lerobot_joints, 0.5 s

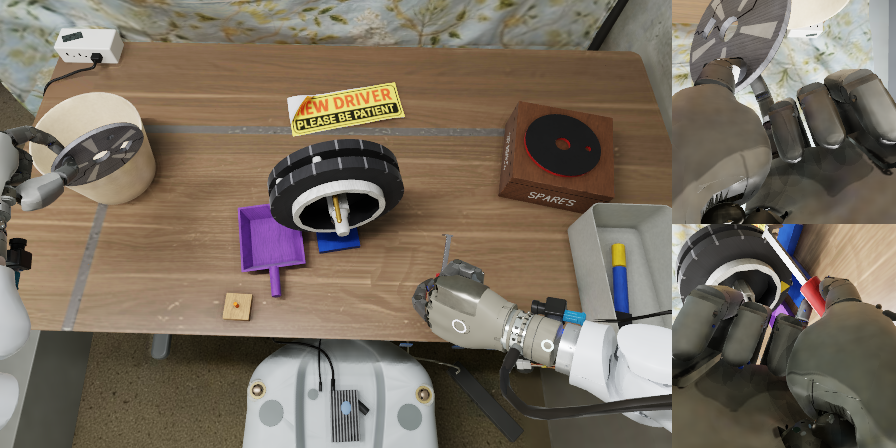R joints -103 -60 31 -146 -99 40 -13, 353 -160 167, 74 -6 -67, -15 -99 -8, 17, tips -33 -159 232, -31 -185 232, -9 -152 134, 12 -153 130, 32 -156 123. L joints 96 55 -25 -141 14 43 13, 516 401 290, 61 -14 -78, 63 68 37, 5, tips -47 160 223, -48 174 224, -23 155 128, -2 156 126, 18 165 120. Camera 163 4 823, 41 0 -91, 0 -100 0
{"right_j1.pos": -103.0, "right_j2.pos": -59.7, "right_j3.pos": 31.0, "right_j4.pos": -146.0, "right_j5.pos": -98.9, "right_j6.pos": 39.6, "right_j7.pos": -12.7, "right_grip.pos": 18, "right_thumb_x.pos": -32.5, "right_thumb_y.pos": -159.0, "right_thumb_z.pos": 231.6, "right_index_x.pos": -31.5, "right_index_y.pos": -185.3, "right_index_z.pos": 232.2, "right_middle_x.pos": -9.5, "right_middle_y.pos": -151.8, "right_middle_z.pos": 134.0, "right_ring_x.pos": 12.0, "right_ring_y.pos": -153.2, "right_ring_z.pos": 129.6, "right_little_x.pos": 32.1, "right_little_y.pos": -156.1, "right_little_z.pos": 123.2, "left_j1.pos": 96.2, "left_j2.pos": 54.6, "left_j3.pos": -24.9, "left_j4.pos": -141.2, "left_j5.pos": 13.6, "left_j6.pos": 42.7, "left_j7.pos": 12.6, "left_grip.pos": 5, "left_thumb_x.pos": -47.3, "left_thumb_y.pos": 160.3, "left_thumb_z.pos": 223.2, "left_index_x.pos": -48.2, "left_index_y.pos": 174.2, "left_index_z.pos": 223.8, "left_middle_x.pos": -23.1, "left_middle_y.pos": 155.5, "left_middle_z.pos": 127.6, "left_ring_x.pos": -2.2, "left_ring_y.pos": 156.3, "left_ring_z.pos": 126.0, "left_little_x.pos": 18.4, "left_little_y.pos": 164.5, "left_little_z.pos": 119.5}

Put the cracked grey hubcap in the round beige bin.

{"right_j1.pos": -103.0, "right_j2.pos": -59.7, "right_j3.pos": 31.0, "right_j4.pos": -146.0, "right_j5.pos": -98.9, "right_j6.pos": 39.6, "right_j7.pos": -12.7, "right_grip.pos": 0, "right_thumb_x.pos": -32.6, "right_thumb_y.pos": -158.9, "right_thumb_z.pos": 231.6, "right_index_x.pos": -31.4, "right_index_y.pos": -185.2, "right_index_z.pos": 232.2, "right_middle_x.pos": -9.5, "right_middle_y.pos": -151.8, "right_middle_z.pos": 134.0, "right_ring_x.pos": 12.0, "right_ring_y.pos": -153.2, "right_ring_z.pos": 129.6, "right_little_x.pos": 32.1, "right_little_y.pos": -156.1, "right_little_z.pos": 123.2, "left_j1.pos": 81.8, "left_j2.pos": 61.3, "left_j3.pos": -13.5, "left_j4.pos": -132.0, "left_j5.pos": 12.8, "left_j6.pos": 48.4, "left_j7.pos": 16.8, "left_grip.pos": 0, "left_thumb_x.pos": -47.4, "left_thumb_y.pos": 160.2, "left_thumb_z.pos": 223.2, "left_index_x.pos": -48.2, "left_index_y.pos": 174.3, "left_index_z.pos": 223.8, "left_middle_x.pos": -23.1, "left_middle_y.pos": 155.5, "left_middle_z.pos": 127.6, "left_ring_x.pos": -2.2, "left_ring_y.pos": 156.3, "left_ring_z.pos": 126.0, "left_little_x.pos": 18.4, "left_little_y.pos": 164.5, "left_little_z.pos": 119.5}
